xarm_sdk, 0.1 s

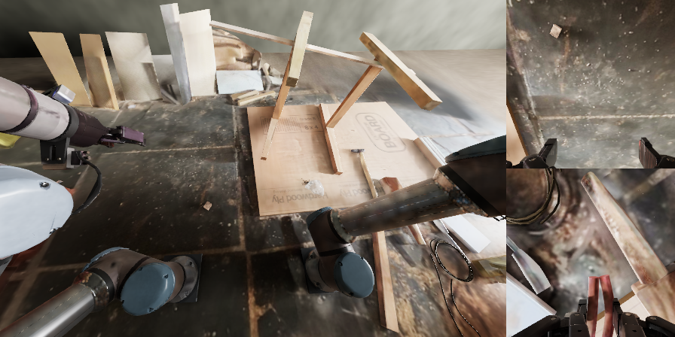R 242 -908 102, -1 1 -100, 53 85 0, 30. L 372 365 435, 46 -1 -89, -1 100 -1, 88. Camera 71 16 771, 51 -5 -86, -5 -100 3
right.set_servo_cartesian([242.4, -908.1, 102.3, 179.7, -0.6, 148.2])
right.set_gripper_position(287)
left.set_servo_cartesian([371.6, 365.4, 435.1, -179.4, 27.3, -179.4])
left.set_gripper_position(850)

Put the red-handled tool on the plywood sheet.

right.set_servo_cartesian([297.7, -902.1, 125.7, 179.9, -0.2, 171.5])
right.set_gripper_position(4)
